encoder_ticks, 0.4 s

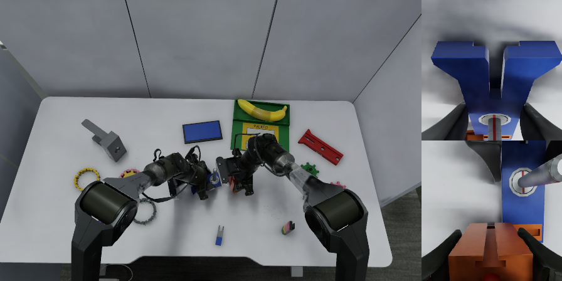R joints 29 124 -86 17 57 -86, 342 -54 53, -10 24 -97, 96 27 -3, 46. L joints -28 121 -69 -50 27 -91, 356 23 19, 15 -48 -86, 96 28 1, 46. Camera 17 27 952, 46 0 -89, 3 -100 2
2379,3458,1069,2238,2697,1065,46,1733,3426,1265,1474,2358,1012,46

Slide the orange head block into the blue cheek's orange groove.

2379,3459,1060,2233,2665,1073,0,1734,3442,1276,1495,2364,1008,0
